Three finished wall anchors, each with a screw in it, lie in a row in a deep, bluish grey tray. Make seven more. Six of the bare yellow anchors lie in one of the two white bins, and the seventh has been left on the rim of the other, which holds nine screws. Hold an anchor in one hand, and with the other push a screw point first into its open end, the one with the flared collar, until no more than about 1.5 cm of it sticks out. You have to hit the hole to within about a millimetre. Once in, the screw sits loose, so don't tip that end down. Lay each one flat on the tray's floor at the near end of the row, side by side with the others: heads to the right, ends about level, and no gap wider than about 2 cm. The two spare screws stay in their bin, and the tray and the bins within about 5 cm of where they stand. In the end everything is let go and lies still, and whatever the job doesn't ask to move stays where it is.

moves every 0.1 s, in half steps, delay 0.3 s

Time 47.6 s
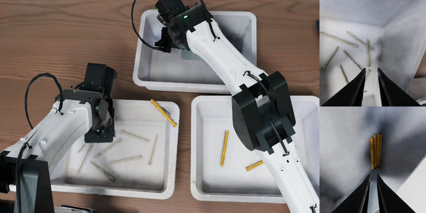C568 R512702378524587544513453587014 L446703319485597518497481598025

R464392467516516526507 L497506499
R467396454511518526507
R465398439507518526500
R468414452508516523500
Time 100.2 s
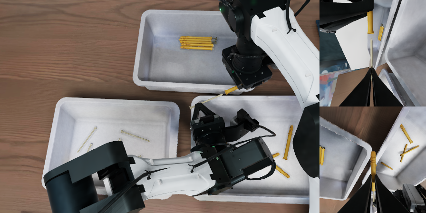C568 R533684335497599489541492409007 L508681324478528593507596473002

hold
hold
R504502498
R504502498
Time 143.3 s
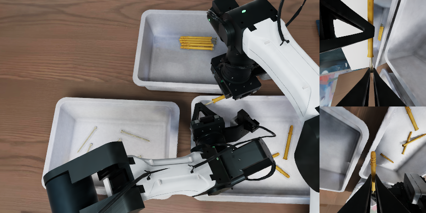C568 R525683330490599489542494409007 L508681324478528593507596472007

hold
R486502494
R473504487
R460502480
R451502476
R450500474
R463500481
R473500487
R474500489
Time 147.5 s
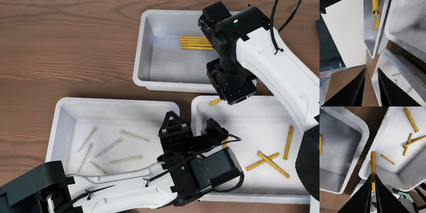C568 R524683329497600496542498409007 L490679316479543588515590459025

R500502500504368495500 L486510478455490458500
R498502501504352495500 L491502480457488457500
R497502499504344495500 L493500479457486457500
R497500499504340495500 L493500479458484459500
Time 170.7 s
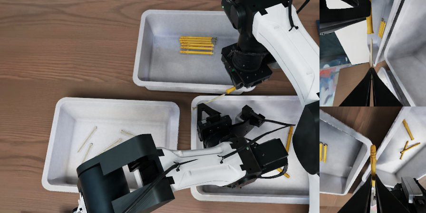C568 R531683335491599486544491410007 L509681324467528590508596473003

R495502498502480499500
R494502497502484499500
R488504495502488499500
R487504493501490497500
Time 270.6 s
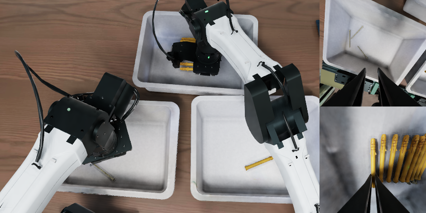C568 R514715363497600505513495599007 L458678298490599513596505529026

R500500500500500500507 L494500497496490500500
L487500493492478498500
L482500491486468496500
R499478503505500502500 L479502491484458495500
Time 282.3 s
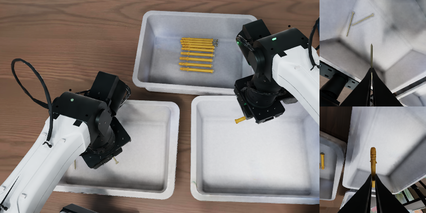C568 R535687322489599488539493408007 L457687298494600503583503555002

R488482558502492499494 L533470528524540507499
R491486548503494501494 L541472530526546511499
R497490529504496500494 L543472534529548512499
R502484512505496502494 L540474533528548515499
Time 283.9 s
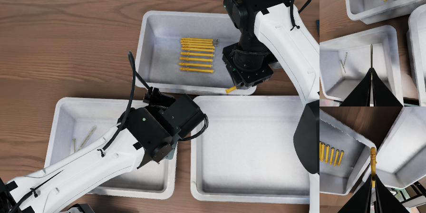C568 R531683335490599486543492410007 L480686309482589541592531475002

L552462538529534534499
L555462539530532536499
L555462539530530539499
L556462538530528539499
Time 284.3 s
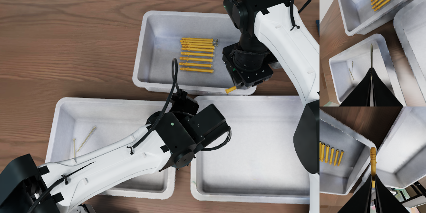C568 R531683335490599486543492410007 L487686312474581552578549462002

L555460536530528540499
L554460533530526540499
L554460533531524542499
L555460532532522544499
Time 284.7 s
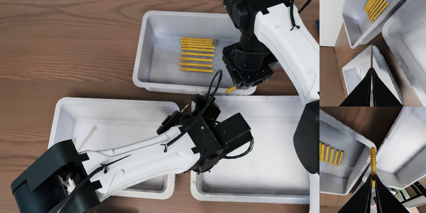C568 R531683335490599486543492410007 L494686317467570564560567457002

L554460530531520542499
L543460522527514529499
L540460520527512524499
L542460519525510521499
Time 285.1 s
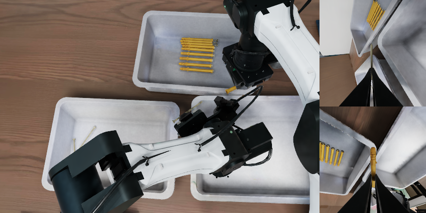C568 R531683335490599486543492410007 L500686320460555574537583459002

L543466518523510522499
L541468514523510517499
L541468512523510513499
L541466512522508511499
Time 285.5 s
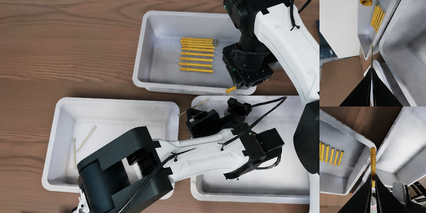C568 R531683335490599486543492410007 L503685323456543578521590462002

L541468512522508511499
L537472510520506503499
L532472505518506500499
L529472503516506496499
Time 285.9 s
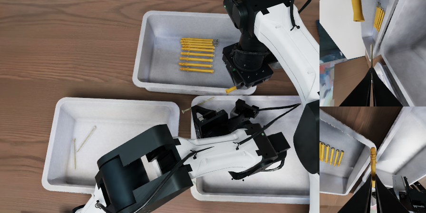C568 R531683335490599486543492410007 L506684324453534581509593466002

L528474501515506494499
L528476501512506493499
L525478500511506494499
L521480500509504495499
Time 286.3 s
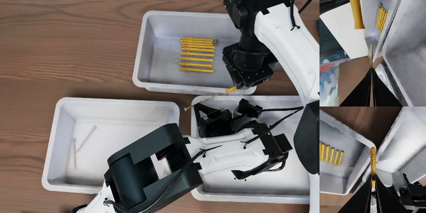C568 R532683335490599486543492410007 L507684325453531583507595469002

L512488501505502497499
L505494502
hold
hold
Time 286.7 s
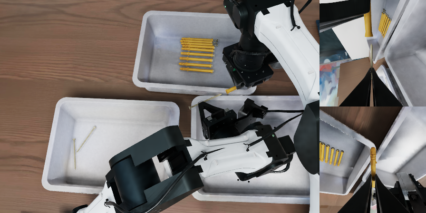C568 R532683335490599486543492410007 L510681325455528585509596473002

hold
R498500501498502501506
R497498499497504504500
R495498498498504505500
R491498500498506508500
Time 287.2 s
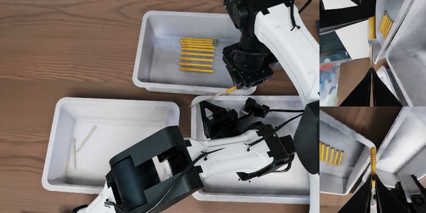C568 R532683335490599486543492410007 L510681325455528585509596473002

R488498499498504505500
R487498498498502505500
R485498497
R482498496
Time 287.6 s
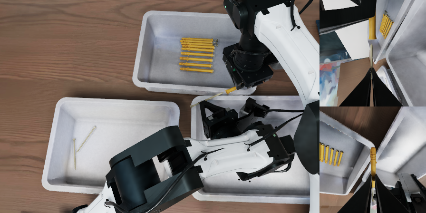C568 R531683335490598486541491409007 L510681325455528585509596473002

R485498497
R487498498
R487498498
R487498498
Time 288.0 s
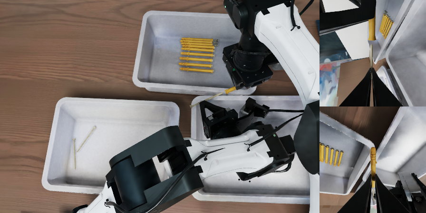C568 R531683335489598485540491409007 L510681325455528585509596473002

R487498498
R493500499
R496500500
hold
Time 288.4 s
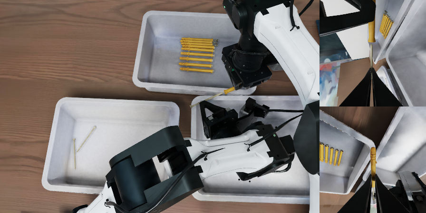C568 R530683334488598485540491409007 L510681325455528585509596473002

hold
R501500502
R506500503
R506500503500502500500
R505500504500504500500
R504500503500508500500
R504500503498510501500
R501500502498508501500
R498500501
hold
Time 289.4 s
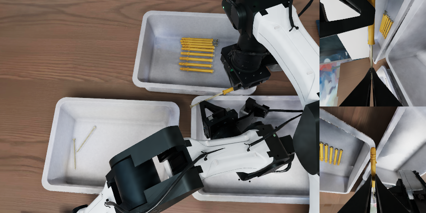C568 R530683334487598485539491408007 L510681325455528585509596473002

hold
hold
hold
R498500501
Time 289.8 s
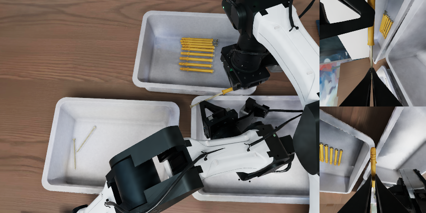C568 R529683334487598485537490408007 L510681325455528585509596473002

R495500498
R492500498500498500500
R489500497499494498500
R472500490501490497500
R459500486502486499500
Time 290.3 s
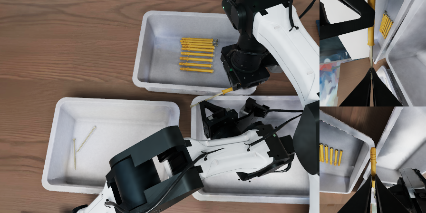C568 R529683334487598485536490407007 L510681325455528585509596473002

R449498480502488499500
R447498481502494499500
R461498487
R476498493
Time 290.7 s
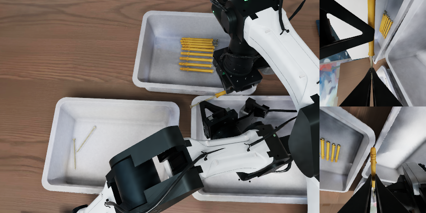C568 R523683331488598484542490410007 L510681325455528585509596473002

R488498499
R490498498
R490498498 L500498500501502502533
R490498498 L500498500501502502533
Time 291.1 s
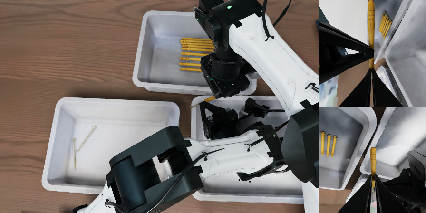C568 R519683329489598484542490410007 L510681325455529585509596473002

R492498498 L498498501501500502520
hold
R502498504
R502498504
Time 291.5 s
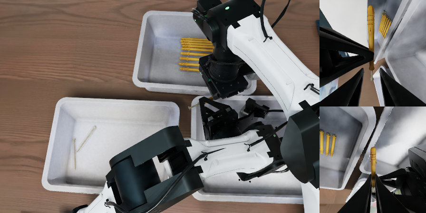C568 R518683329489598483542490410007 L510681325455529585509596472034

R502498504
R500498504
R516496509
R529496512
R534496513
R532496513
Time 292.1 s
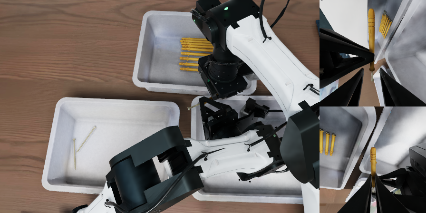C568 R518683329489598484542490410007 L510681325455528585508596473034

R530494509
R528494506
R528494506
R530494505
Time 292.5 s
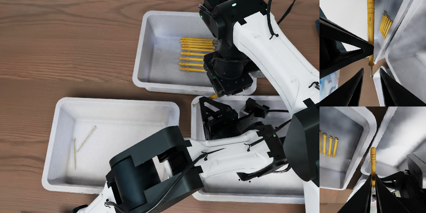C568 R521682331488598484542491410007 L510681325455528585509596473034

R529496503
R529496503
R528496501
R522496499
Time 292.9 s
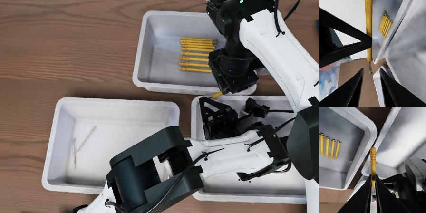C568 R524682332487598485542492410007 L510681325455528585509596473034

R517496498
R514498497
R513498495
R514498497
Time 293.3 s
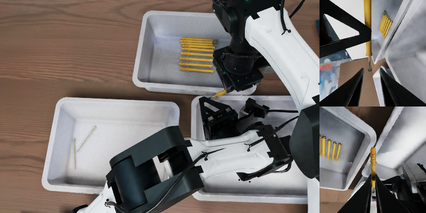C568 R525682333487598485542492410007 L510681325455528585509596473034

R512500496
R508502498
R505504497
R504504498
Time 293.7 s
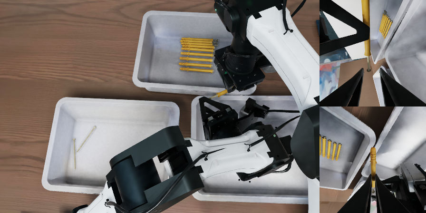C568 R526681332487598485543492410007 L510681325455528585509596473034

R504504498
R501504497
R501504497
hold
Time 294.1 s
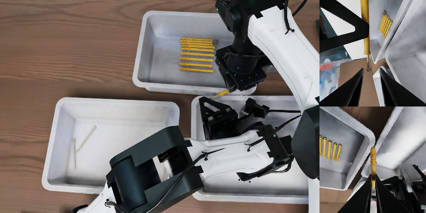C568 R527681332488598485543491410007 L510681325455528585509596473034

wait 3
R509500504
R518500509
R529500516
R535500520
R528500519
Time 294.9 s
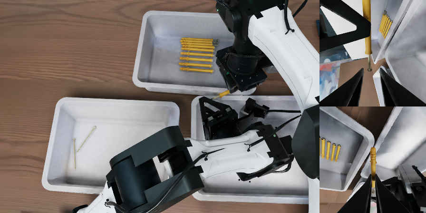C568 R528681332488598484543491410007 L510681325455528585509596473034

R519500519
R507500517
R499500516
R496502514 L500500500500500500466
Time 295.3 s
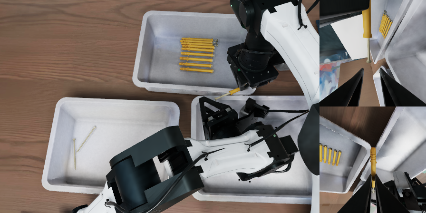C568 R534681334488598483542490410007 L510681325455528585509596473034

R496504514 L500500500500500500466
R498504513 L500500500500500500489
R497504511
R498506508
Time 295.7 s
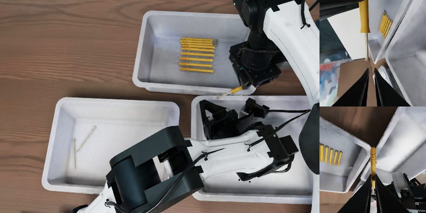C568 R534681334488598484542491410007 L510681325455528585509596473000

R498510505
R499510503
R499506503
R487506493
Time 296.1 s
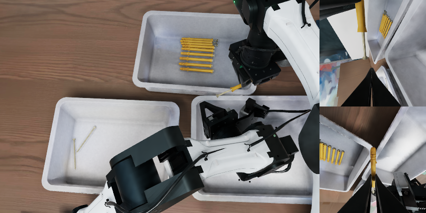C568 R534680335488598485543492410007 L510681325455528585509596473000

R474510485
R455508474
R439504462
R428496459
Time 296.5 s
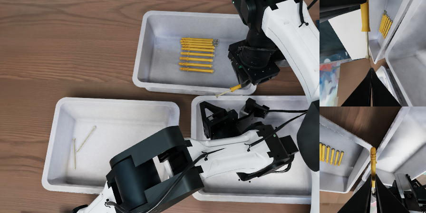C568 R534682335488598484543491410007 L510681325455528585509596473000

R434492460
R453488471503506501500
R461486473503508501500
R465484476504506503500
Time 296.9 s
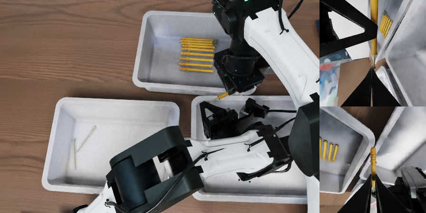C568 R524684331490598482545489411007 L510681325455528585509596473000

R465484476504506503500
R473484478502504504500
R482484483503504505500
R485484485503504505500
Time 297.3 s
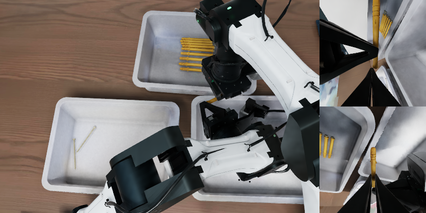C568 R519684329492598483543488411007 L510681325455528585508596473000

R488484486503502505500
R488482486503502505500
R496482488503502505500
R503484494
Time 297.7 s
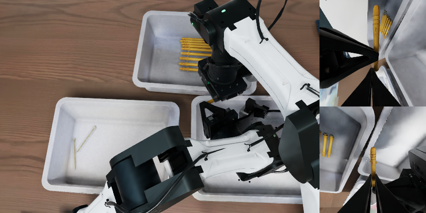C568 R518684328492598483542488410007 L510681325455528585508596473000

R507486501
R511488503
R514488504
R517490507
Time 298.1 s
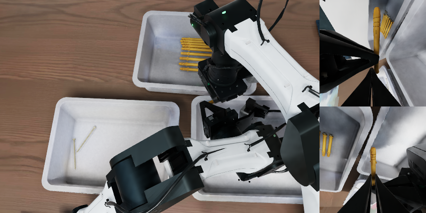C568 R518684327491598483542489410007 L510680325456527585508596474000

R515490508 L499502498497500499525
R512488505 L499502498497500499525
R506486503 L498504496496500500516
R498484501503498505500 L496516493490496498500
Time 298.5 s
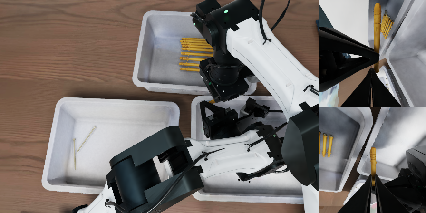C568 R519684328491598483542488410007 L510680325456525586507597475009

R498484501503498505500 L494516494490496498500
R498484501503498505500 L496516493489496497500
R498484501503498505500 L496516493491496496500
R498484501503500505500 L496516493489496497500
R498486501503500505500 L496516493490496498500
R498486501 L496516493490496498500
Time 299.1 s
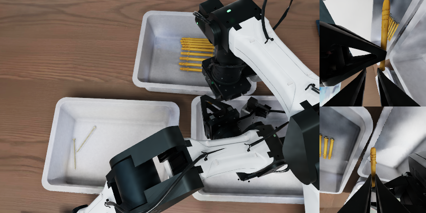C568 R520684328492598484542489410007 L511678326457523587506597478024

R498486501 L496516493491496496500
R497488499 L494518494490496498500
R496490500 L494520492490496498500
R495490498 L494520492489496497500
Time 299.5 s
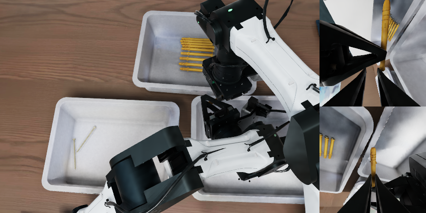C568 R521684329491598484543489410007 L511678326457523587507597478024

R495492498 L494522492487496498500
R495494498 L491522491487496498500
R495496498 L491524491487496500500
R495498498 L491526491487496500500
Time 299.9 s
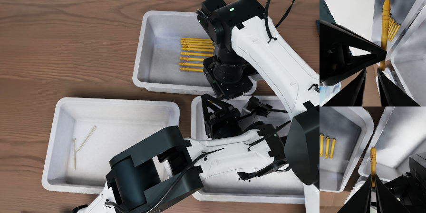C568 R521683329491598485543490410007 L511677326457522588507598479024

R495498498 L493528490487496500500
R496498497 L492528489487496500500
L493526490487496500486
L491526491487496500486
L491526491487496500494
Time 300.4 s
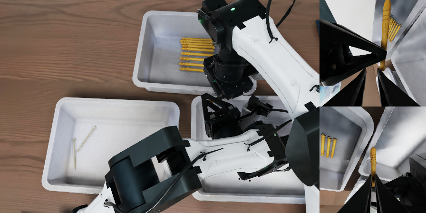C568 R521683329490598485543491410007 L511677326457522588507598479024

R500508500 L491524491489496501500
R500508500 L493524490489496501500
R500508500 L494524492489496501500
R504508503 L494524492488496499500
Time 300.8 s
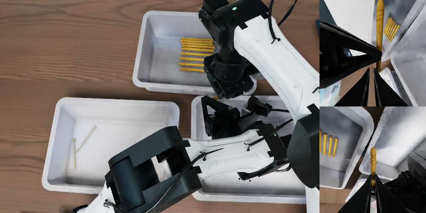C568 R521681329489598486542492410007 L511677326457523587507597478009

R506508503 L494524492490496498500
R527508513 L494524492488496499500
R545508521 L494524492488496499500
R546508523 L494524492488496499500
R557506526501498493500 L491528491487496500500
R557504531502496490500 L490528490487496500500
R553510528501494488500 L493514495496500505500
R549518524500494487500 L496500502503502505500
